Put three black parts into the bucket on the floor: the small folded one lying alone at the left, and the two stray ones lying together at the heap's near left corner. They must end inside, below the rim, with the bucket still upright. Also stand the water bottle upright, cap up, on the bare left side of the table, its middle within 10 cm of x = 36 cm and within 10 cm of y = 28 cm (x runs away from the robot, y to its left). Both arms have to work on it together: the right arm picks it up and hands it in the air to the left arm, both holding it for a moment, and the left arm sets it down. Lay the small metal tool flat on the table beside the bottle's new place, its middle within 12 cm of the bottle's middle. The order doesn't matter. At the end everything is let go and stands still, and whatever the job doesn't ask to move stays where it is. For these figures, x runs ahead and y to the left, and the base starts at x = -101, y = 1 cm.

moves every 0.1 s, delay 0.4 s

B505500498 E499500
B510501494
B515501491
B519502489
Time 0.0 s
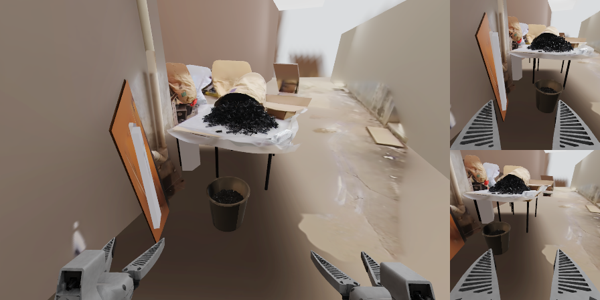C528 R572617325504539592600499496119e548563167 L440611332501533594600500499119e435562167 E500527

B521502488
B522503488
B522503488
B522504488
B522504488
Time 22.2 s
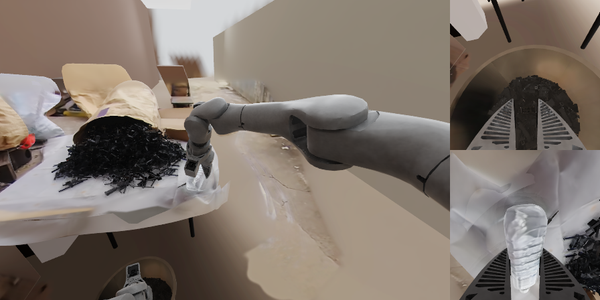C527 R472611419487586549405475517060e549535323 L413700346466583545590515541043e434606229 E500527

R525462518522486499490 L514436501511515503500
R523463517522486499490 L513435502511515503500
R523464517522486499490e547501486 L515436501511515502500
R520467515520488499490e540505485 L516435501511515502500
R520475513517490499490 L517436501511515503500
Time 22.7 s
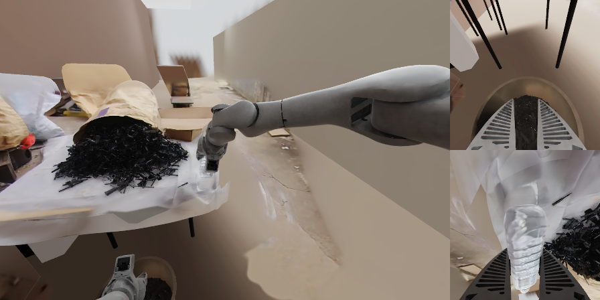C527 R482595425476567570403480486060e575525323 L419670347475572565597512523043e423597212 E500527

R513482510512493500490 L518439504510515503500
R509484509508496501490 L518441507509515502500
R503487507505498501490 L517448519506514501500e484494509
R501491505 L516455530503513500500e482512532
R499492504 L513459547500511500500
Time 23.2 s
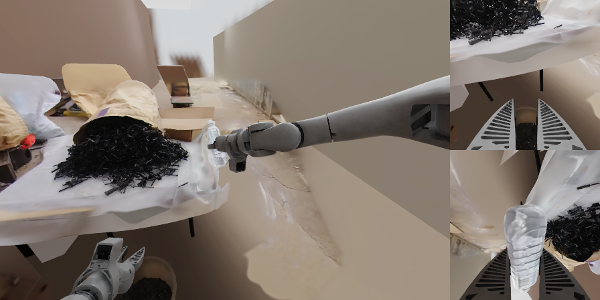C527 R492583430460543581409493459060e595525317 L426636350492555583599515500043e410582200 E500527

R499492503 L512462557498510500500
R499492504 L507461563497510501500
R499494503 L505459565498510501500e466488598
R499496502 L508467560497512501500e462462582
R499497501 L505478555495514502500
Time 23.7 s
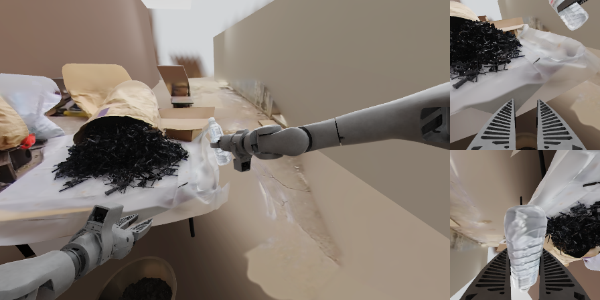C527 R493581431458539582410495456060e598526315 L434614363512552585597514478043e400580213 E500527

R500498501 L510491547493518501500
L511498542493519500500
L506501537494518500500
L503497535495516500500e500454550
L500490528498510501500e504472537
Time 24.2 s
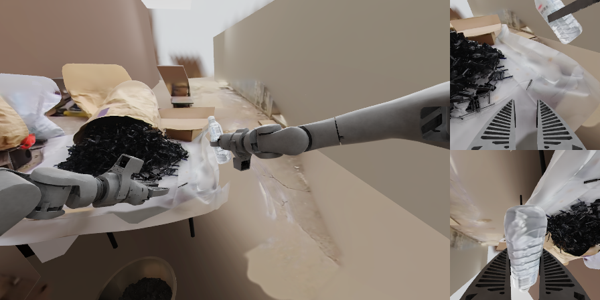C527 R493580432458538582410495456060e598526315 L444606389533561572588508453043e386571255 E500527

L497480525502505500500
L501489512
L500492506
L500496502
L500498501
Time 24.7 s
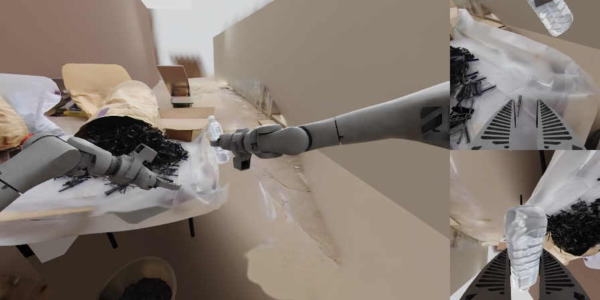C527 R493580432458538582410495456060e598526315 L450612402551569552571500430043e383550277 E500527

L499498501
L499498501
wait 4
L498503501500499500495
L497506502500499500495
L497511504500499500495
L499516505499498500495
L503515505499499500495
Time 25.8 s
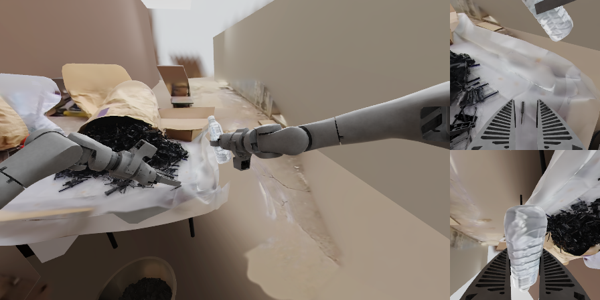C527 R493580432458538582410495456060e598526315 L450610404552568552570500429042e384549280 E500527

L505512505500500500495
L504506504501500500495
L503505502500500500495
L502507501500500500495
L501505501500500500495
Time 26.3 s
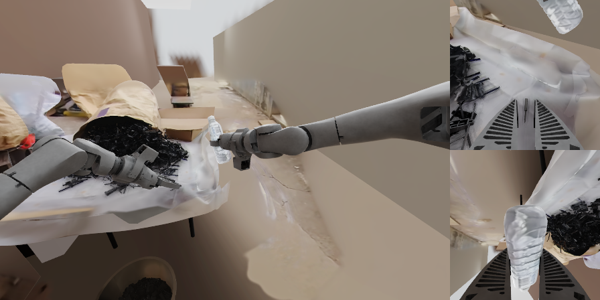C527 R493580432458538582410495456060e598526315 L450616406551568552572500430033e385551281 E500527

L500505500
L501504500
L501503500500500500495
L501503499500500500495
L500502499500499500495
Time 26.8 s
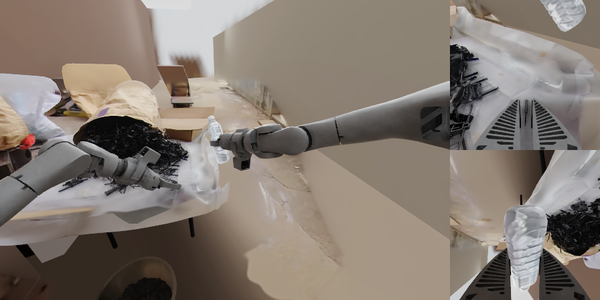C527 R493580432458538582410495456060e598526315 L451618407551568552571500430022e385553282 E500527

L500502499499499500495
L501503498499500500495
L500502499499500500495
L499502499500500500495
L500502499500500500495
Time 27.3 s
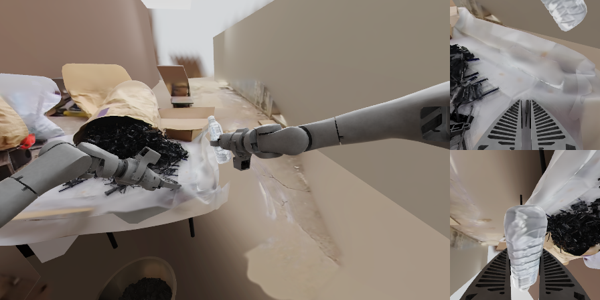C527 R493580432458538582410495456060e598526315 L451618407551568553572500430014e385553282 E500527

L500502499
L500502499
L500502498
L500501499499500500508
L500501499
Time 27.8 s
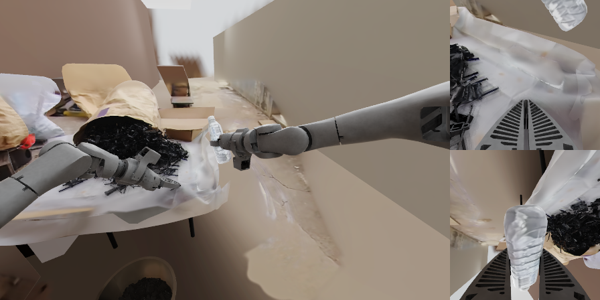C527 R493580432458538582410495456060e598526315 L451618408551568553572500430004e385553282 E500527

L500501499
L500501499
L500501499
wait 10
L500499498
L500497498
L499491498
L498485498
L490478499501498500500
L483476499501496499500
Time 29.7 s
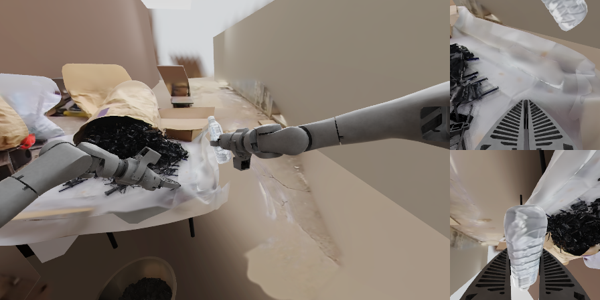C527 R493580432458538582410495456060e598526315 L451618407551568552572500430004e385553282 E500527

L469480498499492499500
L459482498498489499500
L447487498498486499500
L439492498497484499500
L433497497496482499500
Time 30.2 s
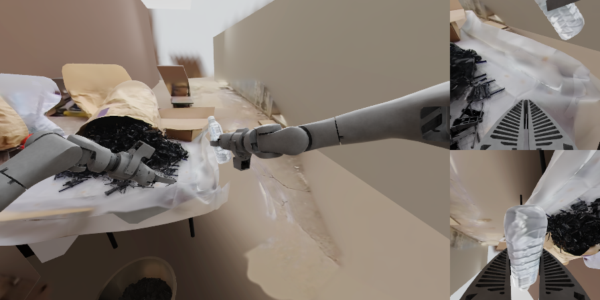C527 R493580432458538582410495456060e598526315 L446611406550568554575499433004e384550279 E500527

L431496497497481498500
L431499494497482498500
L432501492497483499500
L432501490498483500500
L433502488499484501500
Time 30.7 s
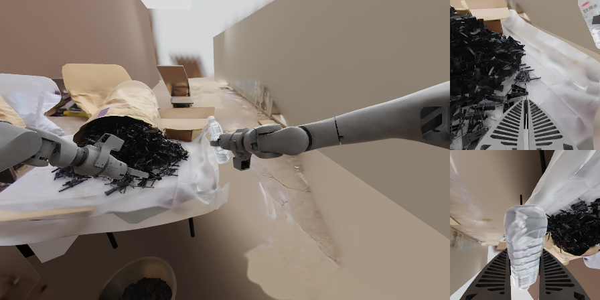C527 R493580432458538582410495456060e598526315 L417604406535569563590494456004e380546271 E500527

L434506485500484501500
L433507484500484502500
L435512482499485502500
L434509483500485502500
L433507484500485502500
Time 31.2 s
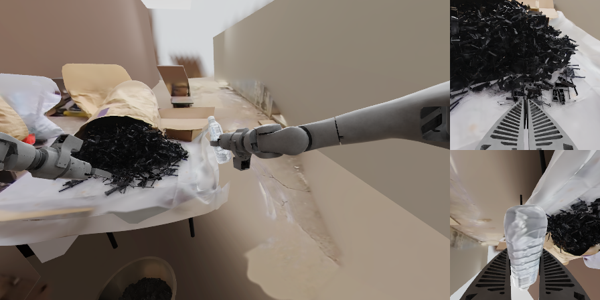C527 R493580432458538582410495456060e598526315 L381602403515570570599493485004e378546263 E500527

L433506485501485502500e499496494
L434502487502485502500e499495496
L435502487501485502500
L444503491501487502500
L452503495502489502500
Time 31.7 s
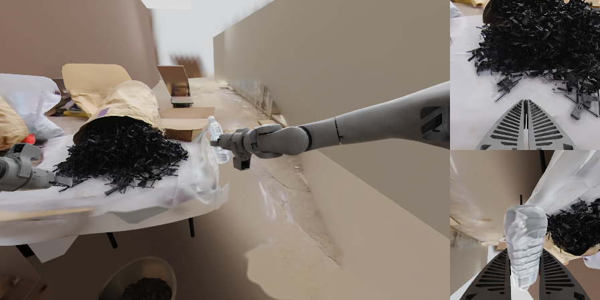C527 R493580432458538582410495456060e598526315 L350606395496570571599496510004e378548257 E500527

L465505498502493502500
L475508500502495501500
L486509502502497500500
L494509504
L498508504
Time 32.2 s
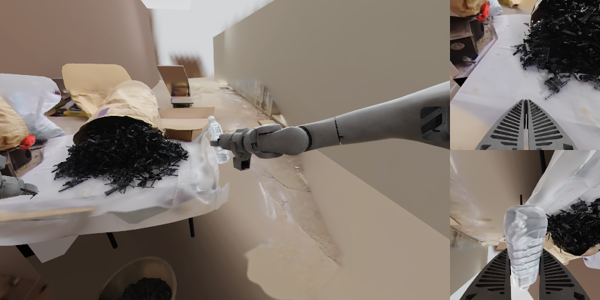C527 R493580432458538582410495456060e598526315 L319611389476569568594500534004e378547258 E500527

L499505503
L499502503
L499502502
L499499502
L499498502
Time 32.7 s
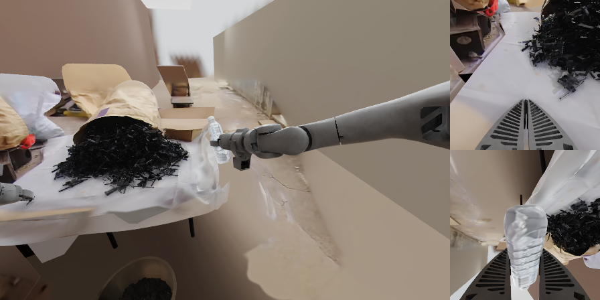C527 R493580432458538582410495456060e598526315 L314617389473569567593500537004e378549260 E500527

L499498502501500500514
L499497502501500500514
L499497502501500501509
L499498501
L499498501
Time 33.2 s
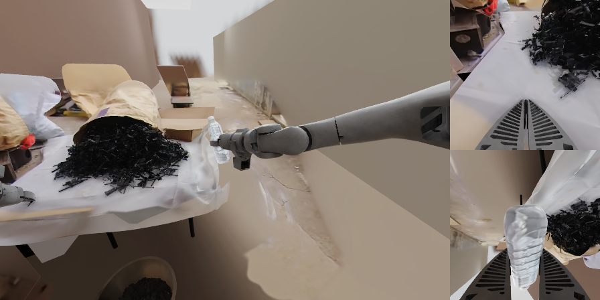C527 R493580432458538582410495456060e598526315 L314618389473569568593500537007e378550260 E500527

L499498501
L499498501
hold
hold
hold
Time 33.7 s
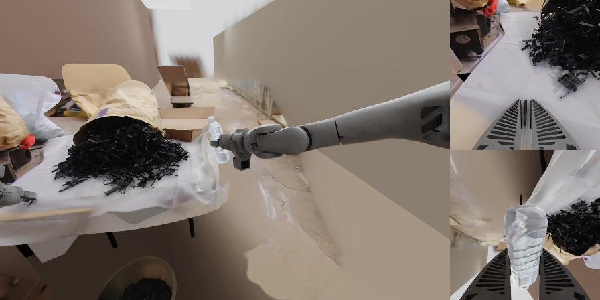C527 R493580432458538582410495456060e598526315 L314618389473568568593500537018e378550260 E500527

hold
L501497499
L501495497
L505492496499499499540
L508489497499499499540
L513487509500496500524
L518490519500493501506
L528493536501491501500
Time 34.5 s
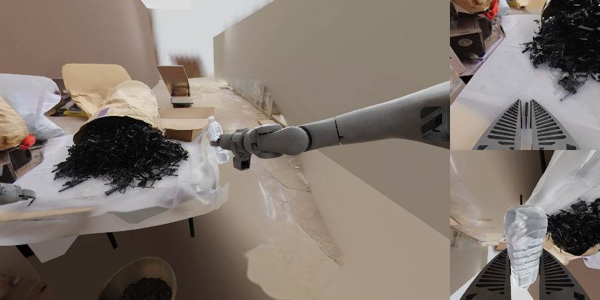C527 R493580432458538582410495456060e598526315 L314616389472568568593500538027e378551259 E500527

L532494547502488501500
L539490547502486498500
L543488542501485496500e527515556
L542487532500486494500e527507550
L532484519500486493500
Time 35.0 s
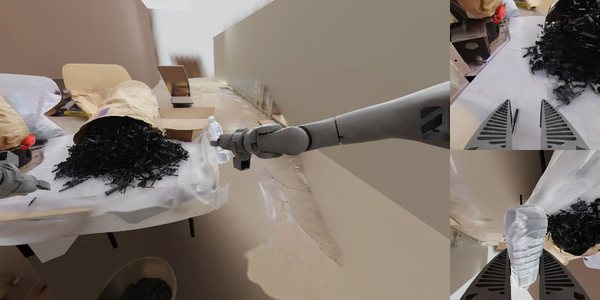C527 R493580432458538582410495456060e598526315 L319612396460567562586505550059e382557267 E500527

L528489514500491494500
L523494511500495496500
L512498505500498497500
L507500504
L503501501
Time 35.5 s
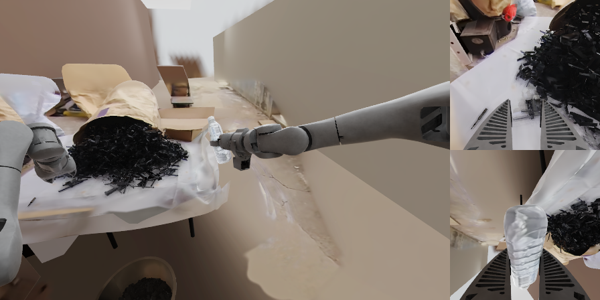C527 R493580432458538582410495456060e598526315 L334607409448570548569502572059e394564290 E500527

L503501501
L503501501
L502501500
L502501500
hold
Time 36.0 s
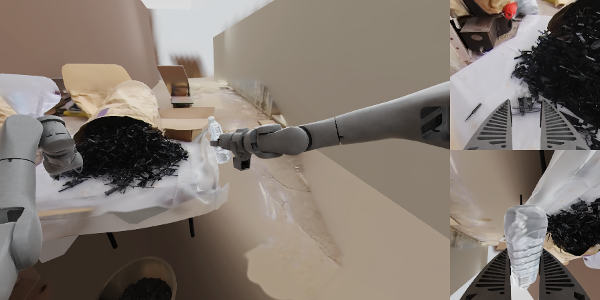C527 R493580432458538582410495456060e598526315 L338606410448572546567500574059e398564295 E500527

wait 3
L498504501500500500495
L495508503500500500495
L489515506500500501493
L484519508
L483518507500500501500
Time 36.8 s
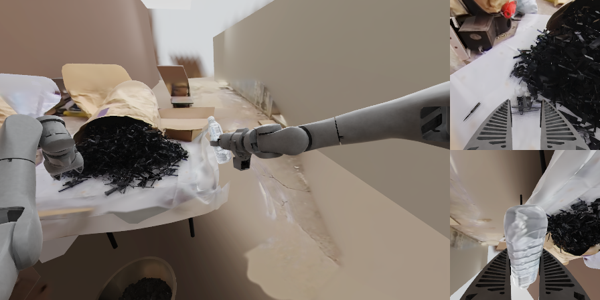C527 R493580432458538582410495456060e598526315 L338606410449572547567500574059e398564295 E500527

L484513507
L487508505
L491504504
L494502503
L495501502
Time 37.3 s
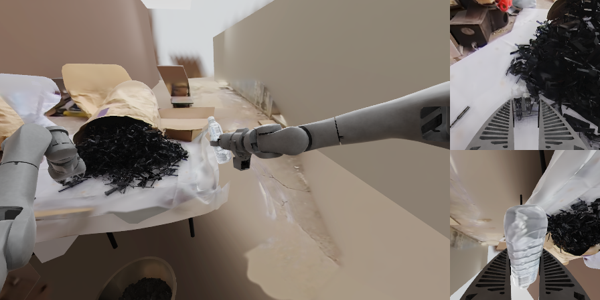C527 R493580432458538582410495456060e598526315 L335616415450572547569500573050e396561295 E500527

L496500500
L497500500
L497500499500500500495
L497500499500500500495
L498500499500500500492
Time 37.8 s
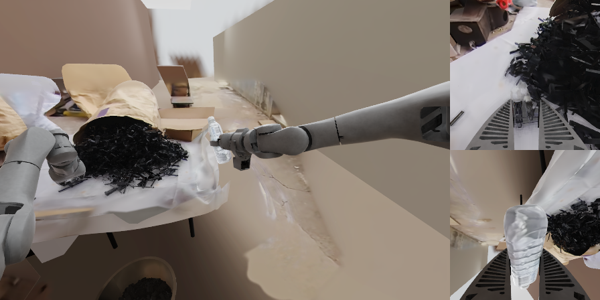C527 R493580432458538582410495456060e598526315 L332618416450572547568500573050e396558296 E500527

L499500500500500500492
L499500500500500500492
L500500500500500500492
L500500501500500500492
L500500501500500500492
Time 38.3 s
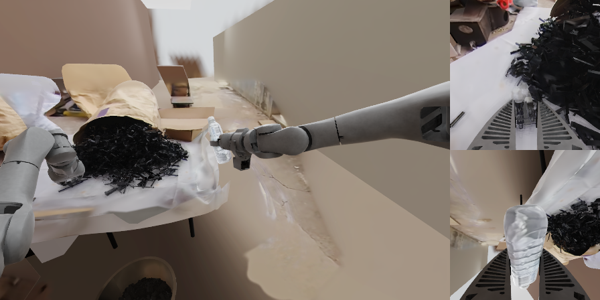C527 R493580432458538582410495456060e598526315 L332618416449572547568500573040e396558296 E500527

L500500500500500500492
L500500500500500500492
L500500500500500500495
L500500500500500500495
L500495499500500500506
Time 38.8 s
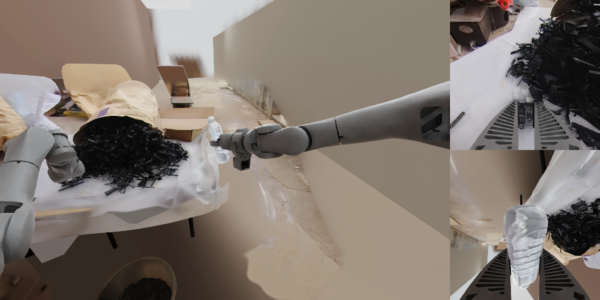C527 R493580432458538582410495456060e598526315 L331618416449572547568500573029e396558297 E500527

L501491499
L502480498
L503471498
L503474499
L503482500
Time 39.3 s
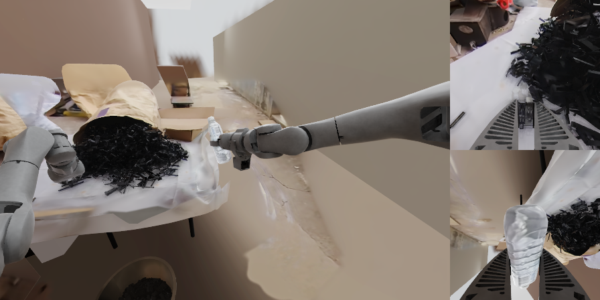C527 R493580432458538582410495456060e598526315 L331618416449572547568500573029e396558297 E500527

L502490501
L501495501
L501498501e502504500
hold
L503498502
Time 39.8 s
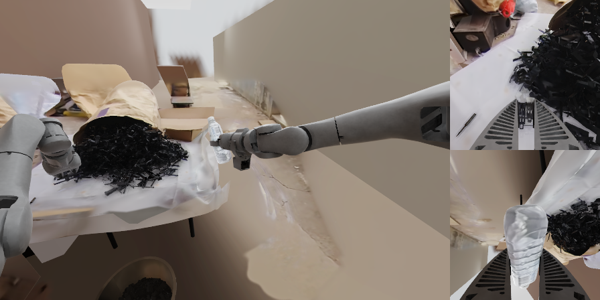C527 R493580432458538582410495456060e598526315 L332609415449572547568500573029e395556297 E500527

L500497501
hold
hold
hold
hold
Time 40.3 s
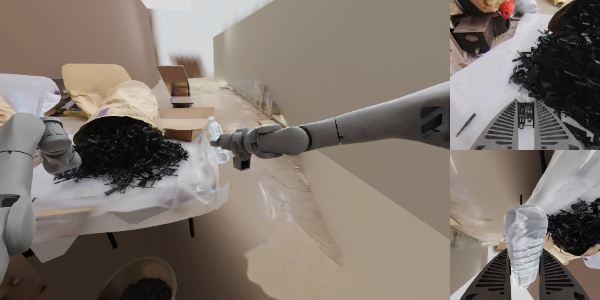C527 R493580432458538582410495456060e598526315 L333608415449572547568500573029e396557297 E500527

hold
hold
hold
hold
L504500494501502501500
L507500488502503501500
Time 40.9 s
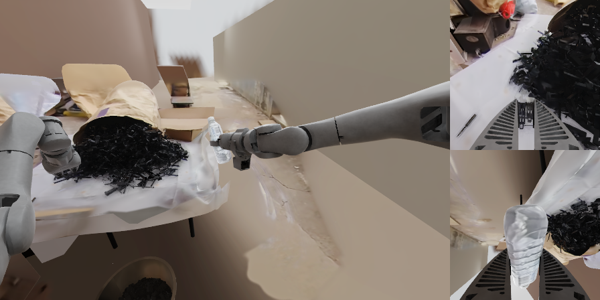C527 R493580432458538582410495456060e598526315 L332608415449572547568500573029e396558296 E500527

L514504472503506503500
L520506459504508504500
L525511445504510506500
L530512440505512506500
L532514436505512506500
L533514436505513506500e496515394
L533513437505513505500e497497386
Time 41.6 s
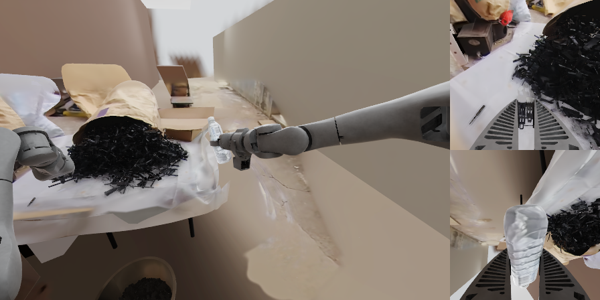C527 R493580432458538582410495456060e598526315 L337604406451567556573496568029e395571284 E500527

L531511434505512506500
L535518437504511505500
L537523441504510504500
L540529448502506502500
L541534454500503501500
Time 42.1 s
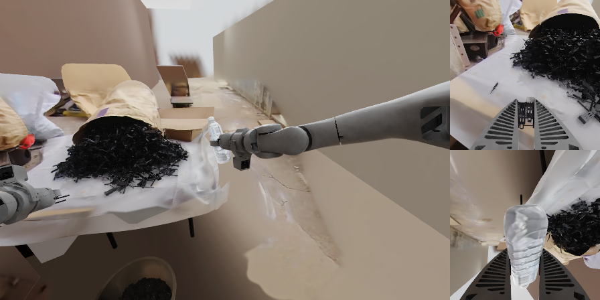C527 R493580432458538582410495456060e598526315 L351604374460551576587495549029e396585234 E500527

L539542468498501501500
L535549477496500501500
L528553489494498502500
L521557497492497503500
L517559503492498503500
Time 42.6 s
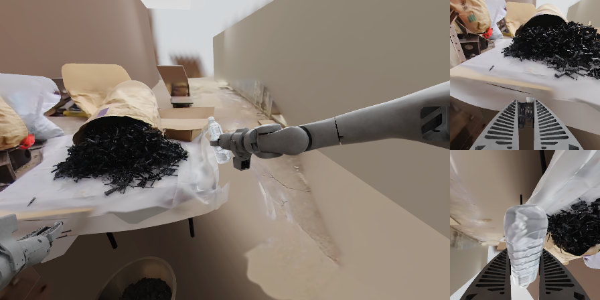C527 R493580432458538582410495456060e598526315 L370616350467545583593499538029e410579196 E500527

L517558506492498504500
L516558507491498505500
L516557509491498504500
L516559509491498504500
L517559508491498505500
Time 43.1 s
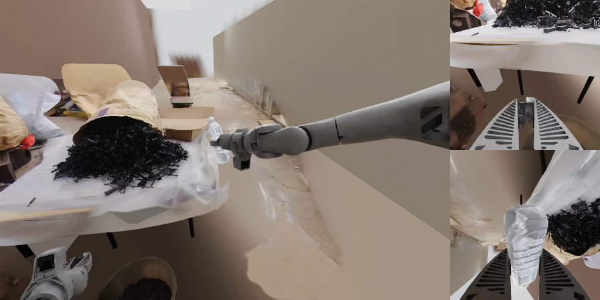C527 R493580432458538582410495456060e598526315 L384646346462554575592509539029e415584197 E500527

L515555508492498504500e517525533
L514551509494498503500e520523532
L516547507495498502500
L513542506496498502500
L510533506497498502500
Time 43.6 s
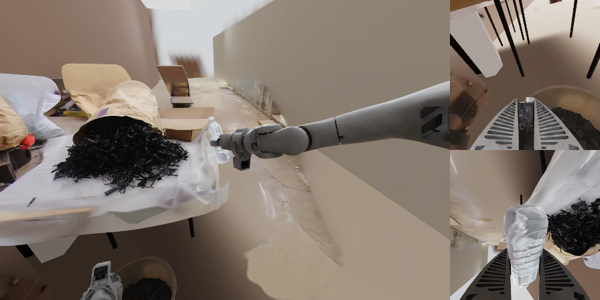C527 R493580432458538582410495456060e598526315 L394678348455562564589524539029e418596214 E500527

L509528506497499501500
L506519505
L503511504
L502505502500499501524
L502501501500500500524
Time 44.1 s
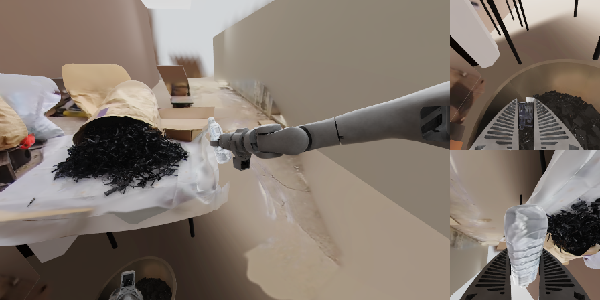C527 R493580432458538582410495456060e598526315 L400700350451566557587531538029e426604226 E500527

L501499501500500500514
hold
hold
hold
hold
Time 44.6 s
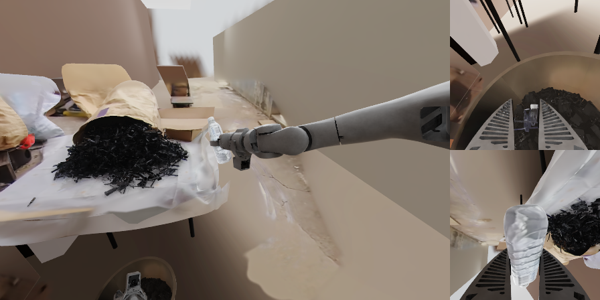C527 R493580432458538582410495456060e598526315 L402705351450567556586532539050e427605230 E500527

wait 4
R494500496500498500490 L501495499
R488500493500496501490 L502490499501501499500
R473500483501490502490 L503478496503501497500
R461501475501486503490 L503469494503502496500
R452503469501483504490 L504457494505504494500
R447504465502481505490 L503448494507505492500
R445504464502480505490e493520503 L502441494508506491500
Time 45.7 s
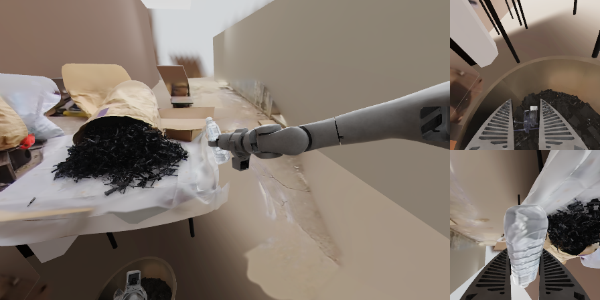C527 R489579430454537581412494452060e598526316 L402701351451566557587531539052e426604228 E500527

R445504464501480505490e488523505 L502438496510508489500
R446509463500480505490 L501435497511508488500
R446512462500480504490 L501434496511508488500
R444508464501480505490 L502435497511508488540
R442506464502480505490 L503436497510508488540e499475471
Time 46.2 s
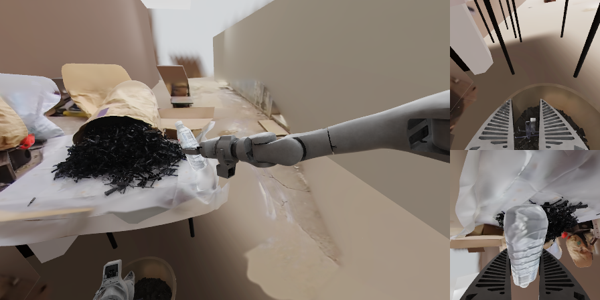C527 R466579416430530565430491429059e596531316 L403678350463565567592516536052e421597213 E500527

R443508463502480505490 L502436499511508489532e502480477
R443507461502479506490e454533503 L503437501511508488514
R448507465501482505490e452532499 L502436505511507489506
R454511469500484504490 L502436508511507490500
R468509478500489502490 L502436514512508489500
